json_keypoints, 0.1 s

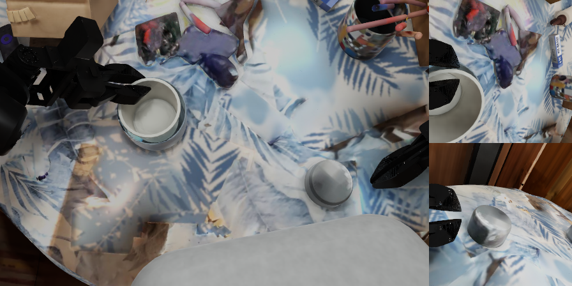R 294 -262 56, -54 71 -45, 64 0 -77, 11. L 442 198 83, 27 -63 -73, -87 -48 10, 16. Camera 156 38 894, 22 2 -98, 8 -100 0
{"right": {"points": [358.8, -347.1, 110.7, 283.8, -262.4, 67.9, 303.6, -262.4, 44.4]}, "left": {"points": [409.8, 273.9, 170.0, 426.1, 189.2, 84.6, 457.4, 206.4, 81.1]}}

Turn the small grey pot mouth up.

{"right": {"points": [358.7, -347.1, 110.8, 284.1, -262.4, 67.6, 303.3, -262.3, 44.8]}, "left": {"points": [409.5, 274.8, 173.1, 423.3, 188.8, 88.0, 459.5, 208.7, 83.9]}}
